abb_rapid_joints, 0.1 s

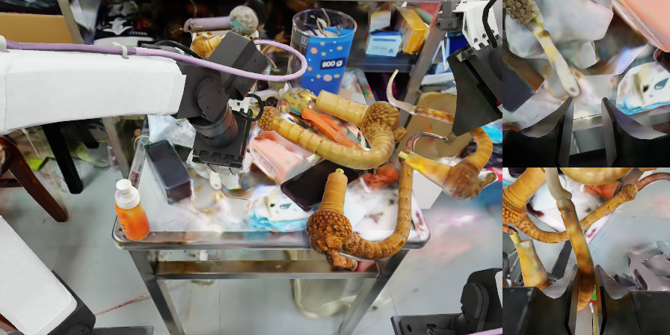R joints -3 71 81 -78 -16 -34, 229 -273 230, 38 26 -89, 56 -83 -1, 17. L joints -42 89 63 -35 -12 -24, 277 73 94, 49 -15 -86, -26 -97 2, 30. Camera -148 60 556, 67 -5 -74, -5 -100 3
T_ROB_R: MoveAbsJ [-3.3,70.8,81.0,-78.1,-16.4,-33.9], vmax, fine, tool0;
T_ROB_R: g_MoveTo 16.9;
T_ROB_L: MoveAbsJ [-41.6,89.4,63.3,-35.5,-12.1,-23.9], vmax, fine, tool0;
T_ROB_L: g_MoveTo 29.7;

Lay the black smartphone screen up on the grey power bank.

T_ROB_R: g_MoveTo 0.2;
T_ROB_L: MoveAbsJ [-41.7,88.2,63.4,-31.1,-10.1,-21.7], vmax, fine, tool0;
T_ROB_L: g_MoveTo 30.3;
